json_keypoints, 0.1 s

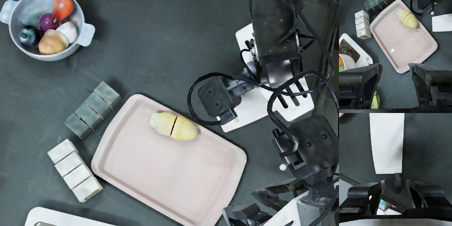R -235 -228 25, -20 -15 -97, 65 -76 -2, 37. L -196 -13 178, 53 -17 -83, -72 -60 -34, 38. Camera -107 23 717, 4 -22 -97, -97 -24 1
{"right": {"points": [-211.1, -210.0, 141.2, -253.4, -205.6, 25.4, -216.4, -249.4, 24.4]}, "left": {"points": [-259.8, 7.2, 277.4, -216.8, -30.4, 167.9, -174.8, 4.6, 187.9]}}

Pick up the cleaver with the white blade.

{"right": {"points": [-208.2, -214.7, 126.3, -248.7, -212.9, 9.7, -211.3, -257.1, 10.4]}, "left": {"points": [-259.7, 7.3, 277.4, -216.5, -30.2, 168.1, -174.9, 4.4, 187.8]}}
